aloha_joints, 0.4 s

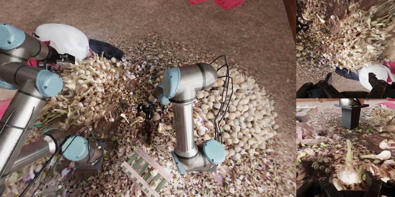R joints 105 -51 120 -127 -49 -314, 288 49 59, -56 52 -64, 68 74 1, 80. L joints 72 -126 111 -103 -81 -17, 377 412 579, 50 1 -87, -1 100 0, 87. Camera -142 -22 1130, 50 1 -87, 2 -100 0
[1.250, -2.201, 1.936, -1.800, -1.407, -0.289, 1.00, 1.841, -0.894, 2.097, -2.215, -0.862, -5.481, 0.92]

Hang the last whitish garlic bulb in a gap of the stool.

[1.250, -2.201, 1.936, -1.800, -1.407, -0.289, 1.00, 1.843, -0.884, 2.099, -2.227, -0.861, -5.478, 0.45]
